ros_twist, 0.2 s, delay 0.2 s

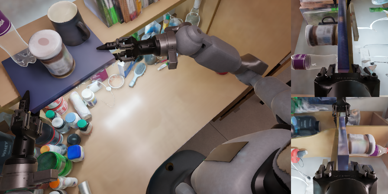R 557 60 493, 52 85 0, 0 0 100, 46. L 562 306 492, 82 -58 -1, 0 0 -100, 45. Camera 173 202 995, 31 -27 -91, -65 -76 0

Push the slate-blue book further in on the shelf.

right_twist: {linear: {x: -0.133, y: 0.018, z: -0.001}, angular: {x: -0.08, y: 0.05, z: -0.44}}
right_gripper: {position: 0.046}
left_twist: {linear: {x: -0.123, y: -0.008, z: 0.002}, angular: {x: 0.03, y: 0.07, z: -0.19}}
left_gripper: {position: 0.046}
